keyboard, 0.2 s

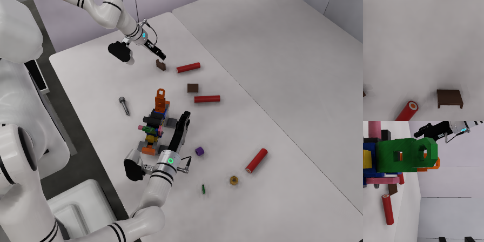R 12 751 535, 30 10 95, 2 -100 10, 28. L -96 847 912, 34 86 37, -74 0 68, 54. Camera 935, 0 82 57, 100 0 0

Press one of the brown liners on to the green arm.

R> x1 L> d3 f20 w3
